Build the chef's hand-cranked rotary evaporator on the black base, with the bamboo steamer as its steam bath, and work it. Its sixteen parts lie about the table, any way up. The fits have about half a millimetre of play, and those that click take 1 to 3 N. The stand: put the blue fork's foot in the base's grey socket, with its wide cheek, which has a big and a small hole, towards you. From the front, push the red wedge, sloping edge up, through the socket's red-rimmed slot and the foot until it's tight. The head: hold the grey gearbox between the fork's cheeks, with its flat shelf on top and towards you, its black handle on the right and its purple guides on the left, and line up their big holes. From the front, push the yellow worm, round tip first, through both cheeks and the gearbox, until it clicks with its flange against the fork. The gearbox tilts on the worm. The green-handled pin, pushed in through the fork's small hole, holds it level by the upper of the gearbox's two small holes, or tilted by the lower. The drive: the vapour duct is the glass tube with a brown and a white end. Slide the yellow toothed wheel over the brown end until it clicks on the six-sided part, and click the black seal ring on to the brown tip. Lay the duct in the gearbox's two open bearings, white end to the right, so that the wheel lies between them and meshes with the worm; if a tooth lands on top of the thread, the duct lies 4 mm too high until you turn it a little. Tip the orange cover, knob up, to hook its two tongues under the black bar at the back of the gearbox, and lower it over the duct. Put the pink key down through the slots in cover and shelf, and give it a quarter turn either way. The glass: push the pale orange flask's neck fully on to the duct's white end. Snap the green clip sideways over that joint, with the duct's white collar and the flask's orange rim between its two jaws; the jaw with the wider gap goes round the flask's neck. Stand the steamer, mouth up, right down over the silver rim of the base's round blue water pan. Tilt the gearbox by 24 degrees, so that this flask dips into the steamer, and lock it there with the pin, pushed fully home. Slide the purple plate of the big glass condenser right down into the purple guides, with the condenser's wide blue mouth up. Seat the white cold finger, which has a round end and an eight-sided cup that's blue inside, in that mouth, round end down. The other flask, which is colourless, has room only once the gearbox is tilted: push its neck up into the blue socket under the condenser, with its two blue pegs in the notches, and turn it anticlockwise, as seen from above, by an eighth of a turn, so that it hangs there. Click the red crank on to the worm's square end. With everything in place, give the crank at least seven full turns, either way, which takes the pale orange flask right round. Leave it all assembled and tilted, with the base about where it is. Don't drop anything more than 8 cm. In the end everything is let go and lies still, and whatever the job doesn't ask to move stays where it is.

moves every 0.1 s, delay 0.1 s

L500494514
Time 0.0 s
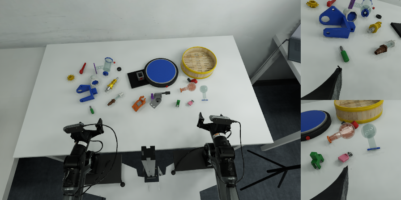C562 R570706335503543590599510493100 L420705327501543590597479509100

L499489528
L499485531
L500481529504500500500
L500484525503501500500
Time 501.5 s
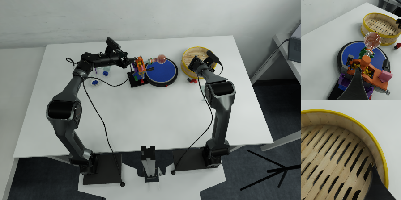C562 R587717411559571537554499416033 L469674403572547551562487423054

R505506506
R504504507
R503501506
R503501506
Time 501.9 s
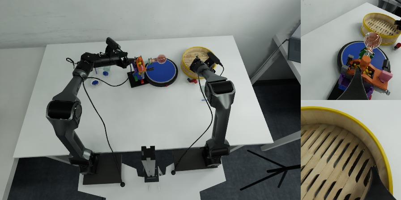C562 R589719412559572537554499416033 L469674403572547551562487423054

R503501507
R503501507
R501499506
R500497505
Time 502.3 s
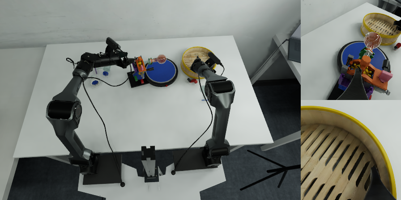C562 R590721413559572537554499416033 L469674403572547551562487423054

R499496504
R499497504
R499496504
R499497503
R499498502
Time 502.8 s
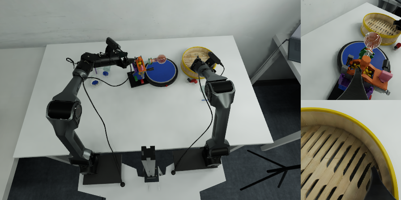C562 R590720414559571538554500416033 L469674403572547551562487423054

hold
hold
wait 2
R500500500500500500467
R500500500500500500467
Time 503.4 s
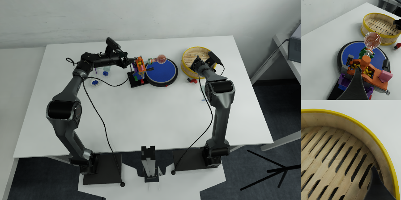C562 R590720414559571538554500416019 L469674403572547551562487423054

R500500500500500500482
R500500499499500500491
R500500499499500500491
R500500499500500500491
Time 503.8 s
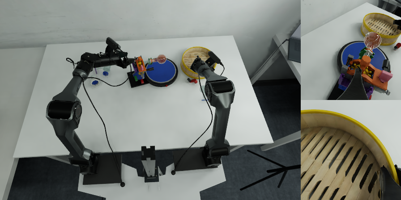C562 R590720414559571538554500416010 L469674403572547551562487423054

R500496499
R501492499
R501483498
R501473498
R501475499
R501479500
R501484501503502501491
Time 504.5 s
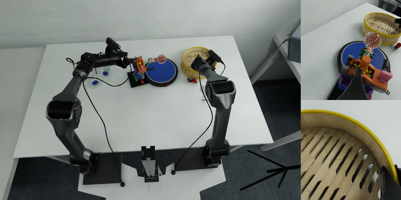C562 R590717413559572537556497417010 L469674403572547551562487423054

R501486501503502501491
R501487502503502501491
R501487502504501501491
R501489502503501500491
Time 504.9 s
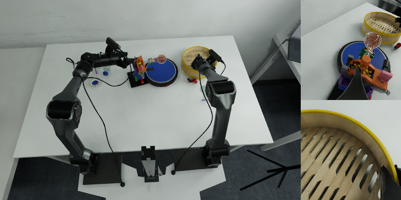C562 R590716413558572537555498417010 L469674403572547551562487423054

R500493501
R500497501
hold
hold
